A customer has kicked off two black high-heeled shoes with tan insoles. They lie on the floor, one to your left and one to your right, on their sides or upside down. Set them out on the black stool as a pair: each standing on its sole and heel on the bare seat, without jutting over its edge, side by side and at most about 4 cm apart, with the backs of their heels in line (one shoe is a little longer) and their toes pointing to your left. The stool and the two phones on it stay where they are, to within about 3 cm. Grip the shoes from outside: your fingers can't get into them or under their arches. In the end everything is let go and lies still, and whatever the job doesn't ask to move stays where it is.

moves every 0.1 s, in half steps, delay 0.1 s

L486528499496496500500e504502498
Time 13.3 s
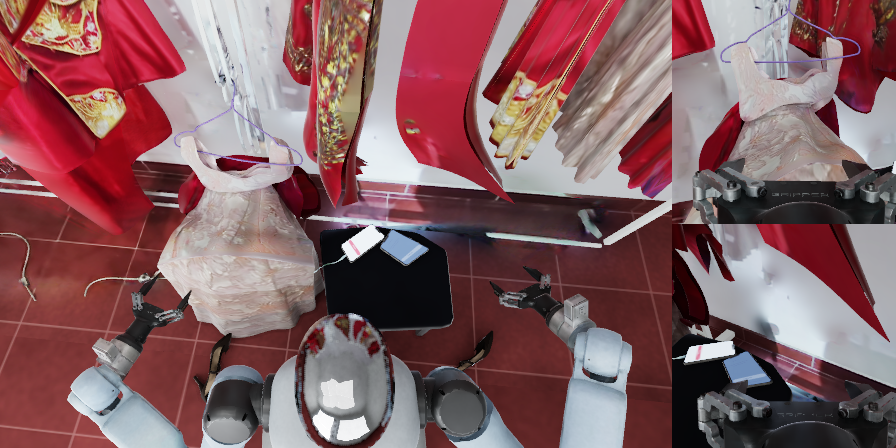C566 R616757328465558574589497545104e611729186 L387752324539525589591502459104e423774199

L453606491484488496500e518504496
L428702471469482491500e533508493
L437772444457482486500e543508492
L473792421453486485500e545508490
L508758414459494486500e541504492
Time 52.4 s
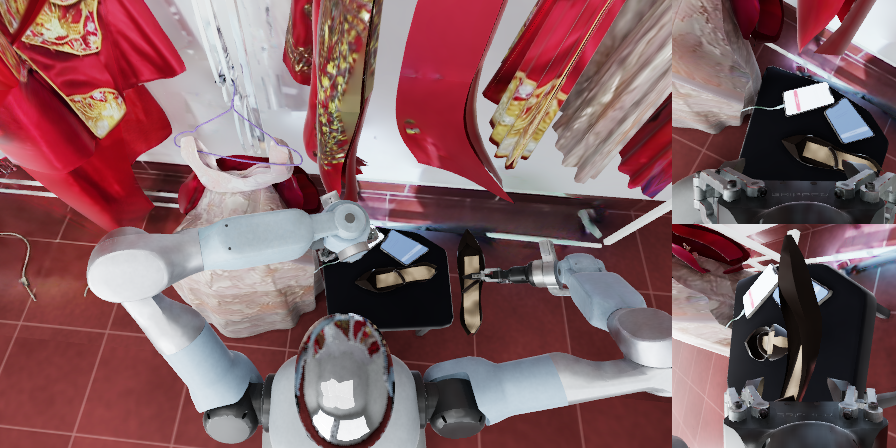C566 R602794333425565513567572519071e635674264 L503735337509597522593484532103e418641297

hold
hold
hold
R462478514503498506490e495492508
R367428543512488519490e481472528
R260376551517476534490e465452553
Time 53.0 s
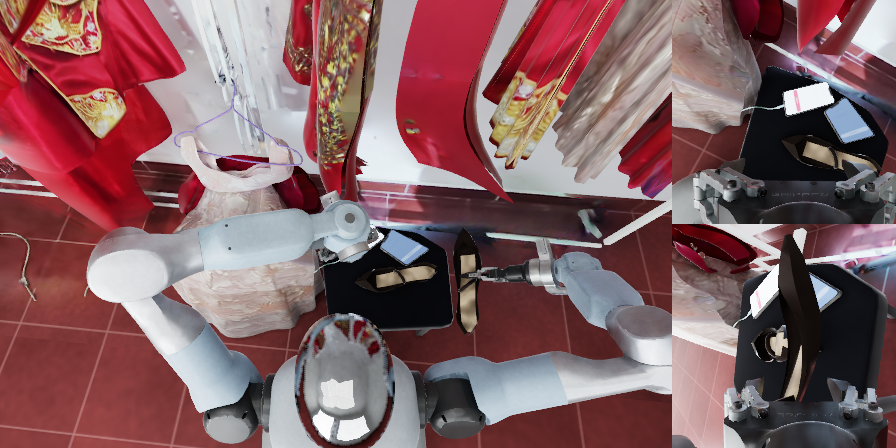C566 R595790335423562513563575521071e634673266 L503735337509597522593484532103e418641297

R199352519514470542490e453446566
R314418486504480524490e472470540
R347438459498482522490e474480536
R371448467498486518490e477484534
R416462472501488512490e486490519
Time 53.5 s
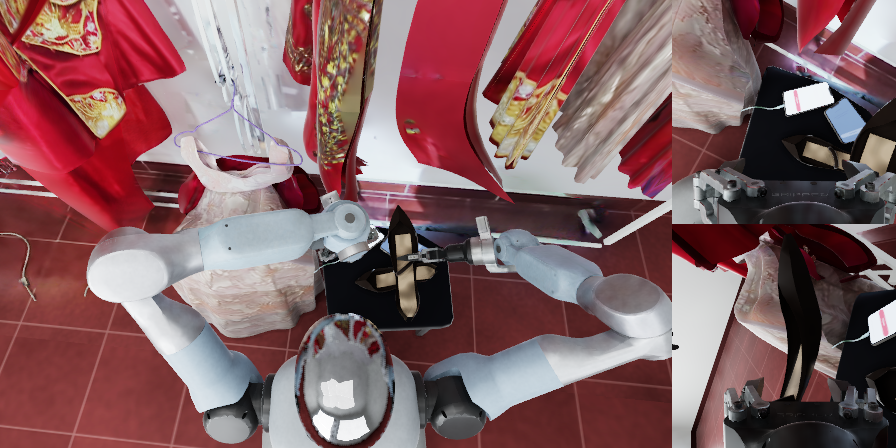C566 R542765339408539503537586536071e626664278 L503735337509597522593484532103e418641297

R485496491
hold
hold
hold
L528516455487518493500e492520521
L573530364466550481500e477560554
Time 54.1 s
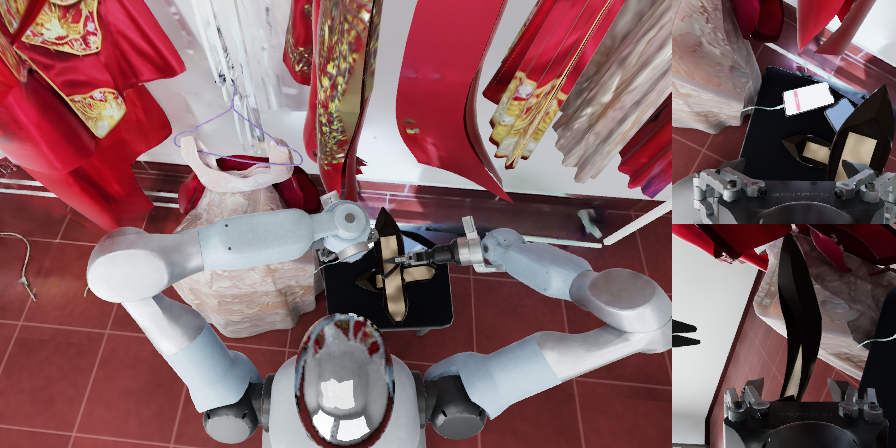C566 R535763337407536500533587537071e624663280 L504736335511597520594483530103e418642298

L575526342462556476500e474572562
L536510415479528486500e485542533
L508502481494506495500
hold
hold
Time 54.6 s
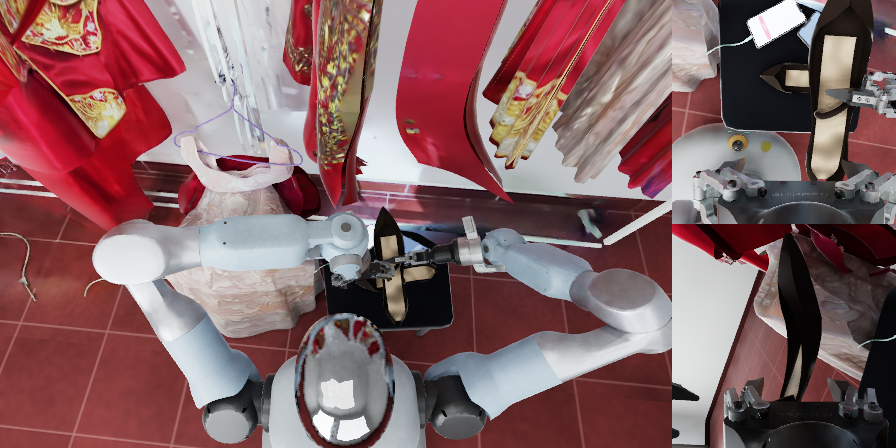C566 R535763337407536500533587537071e624663280 L515740315524597497597476508103e415653307

hold
L531516507504502498500e523516528
L595540515507504491500e563554574
L614544507506506484500e572570583
L563522496499504490500e538542544
L517504496
L504498502
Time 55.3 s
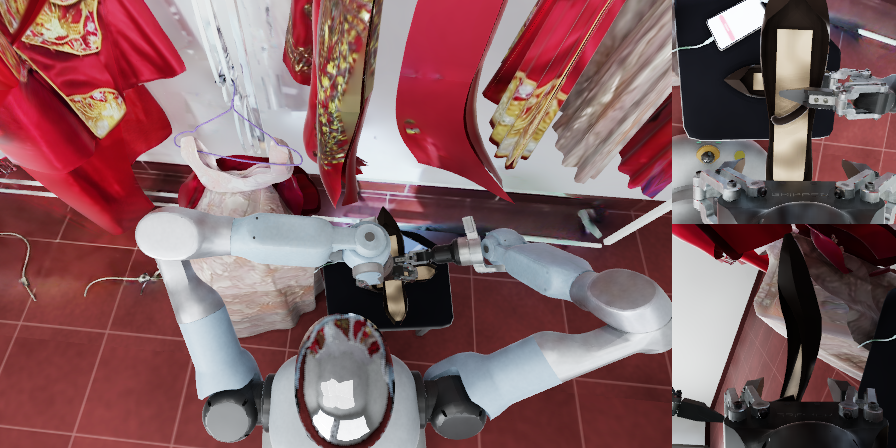C566 R535763337407536500533587537071e624663280 L531747317531595500595469503103e424661318

hold
hold
L508526499
L512550499502502502500
L504540498e520492502
L502534496e516488498
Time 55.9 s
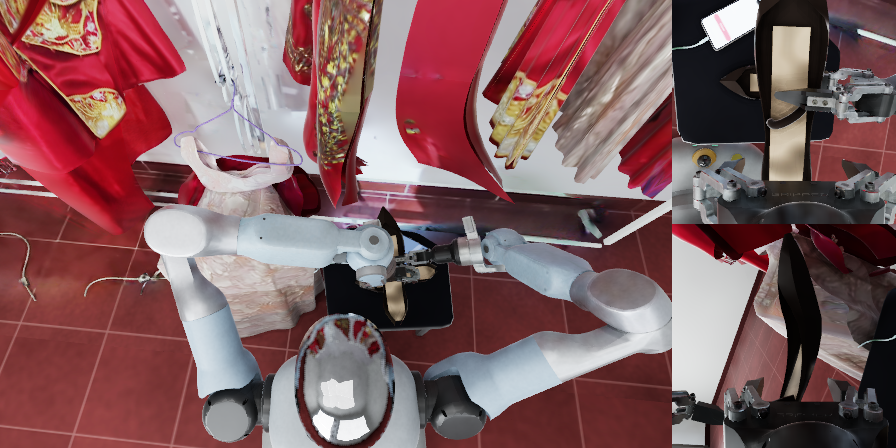C566 R535763337407536500533587537071e624663280 L533752317531595501595469503103e427663320

L504536502
L502538500
L502532500500502502500
L502526500e517486496
L502522498e517480492
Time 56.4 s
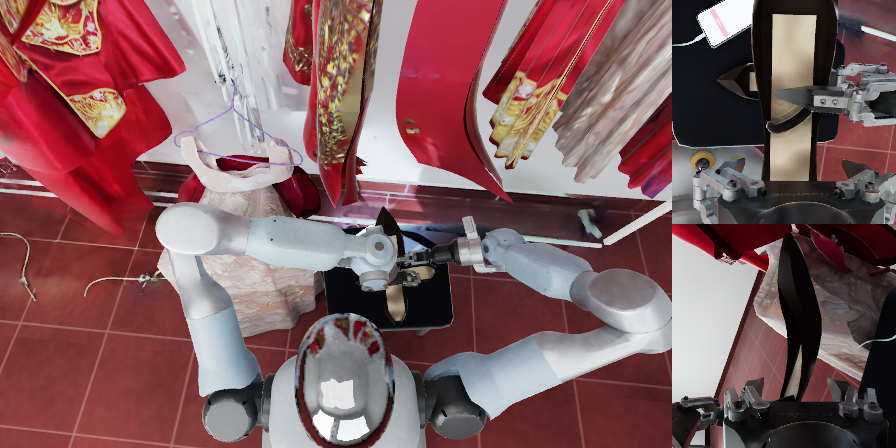C566 R535763337407536500533587537071e624663280 L535760317531595500595469502103e430663320

L500516504
L500514502
L500512502
L500512502
L500512500e513486493
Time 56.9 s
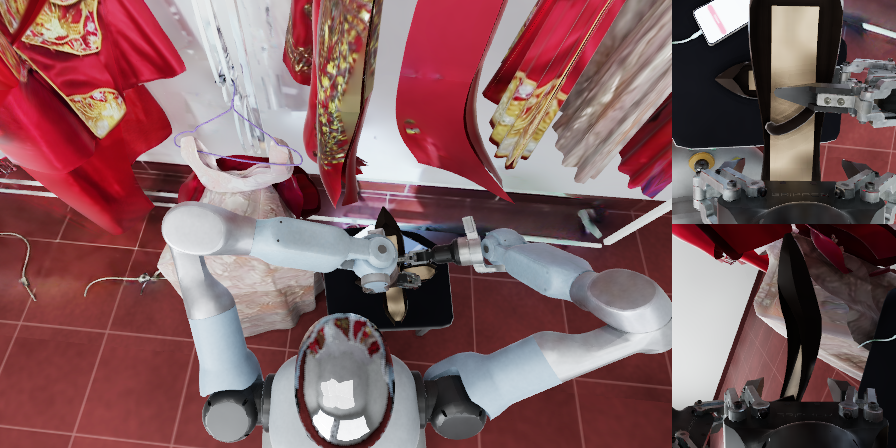C566 R535763337407536500533587537071e624663280 L535763317530595500595470501103e433661320

L500512500502500502500e513484493
L498508504
L498506502502500500460
L498504504500500500460
L496502502500500500460
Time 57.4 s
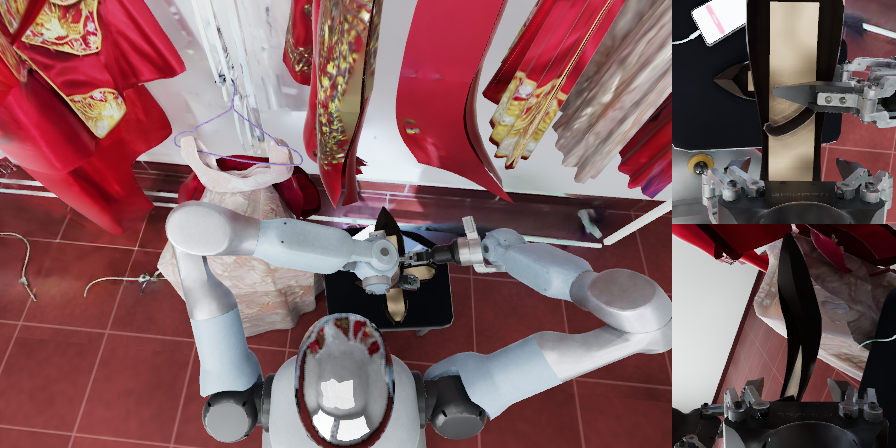C566 R535763337407536500533587537071e624663280 L536765317530595501595470501083e435659319

L498500502500500500460
L500500502500500500460
L500500502500500500460
L500500502500500500460
hold
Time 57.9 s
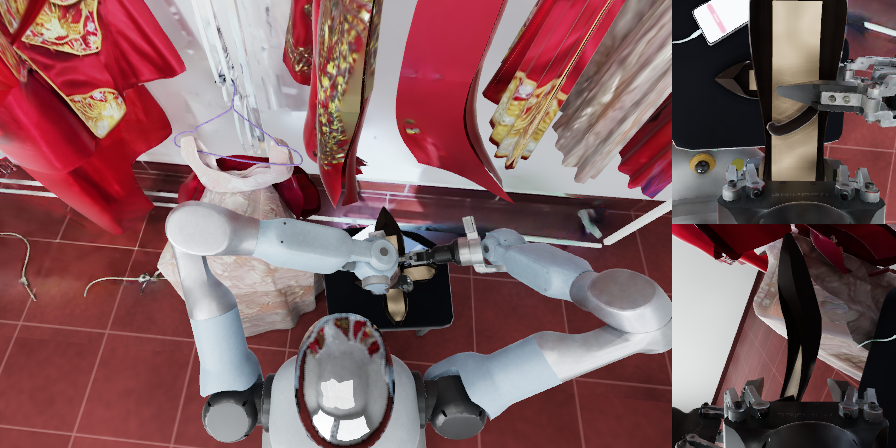C566 R535763337407536500534587537071e624663280 L535765317530595501595470501062e435659320

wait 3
R500500500500500500534
R500500500500500500534
R500502500500500498529
R502504500498500498511
R502504500
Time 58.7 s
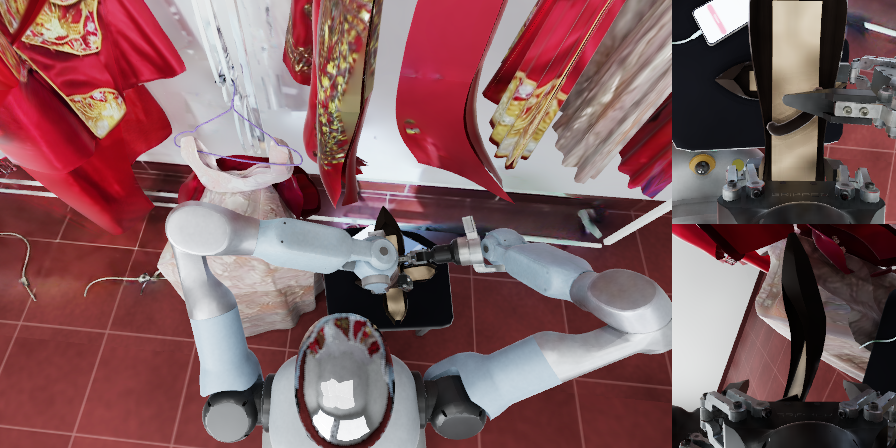C566 R535762337407536500533587537102e624662280 L535765317530595501595470501062e435659320

R502504502
R502502502
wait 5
R530490503502500500500e503494486
R592464505e508484459
R642442506e510480435
